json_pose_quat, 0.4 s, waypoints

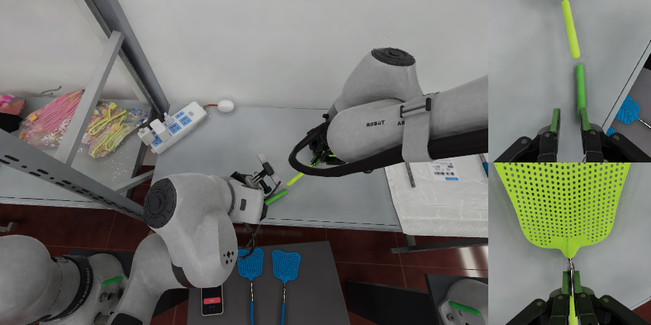R 364 -108 45, -10 12 -99, -73 -68 -1, 8. L 243 57 59, 31 -43 -85, -82 -58 -1, 27. Camera 66 71 654, 42 6 -91, 7 -100 -3
{"right": {"position": [0.364, -0.108, 0.045], "rotation": [0.033, -0.914, 0.397, 0.069], "gripper": 0.008}, "left": {"position": [0.243, 0.057, 0.059], "rotation": [0.125, 0.852, -0.443, 0.248], "gripper": 0.027}}

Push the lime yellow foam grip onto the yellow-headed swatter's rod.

{"right": {"position": [0.374, -0.177, 0.048], "rotation": [0.025, -0.942, 0.330, 0.053], "gripper": 0.000}, "left": {"position": [0.235, 0.044, 0.058], "rotation": [0.119, 0.857, -0.445, 0.230]}}
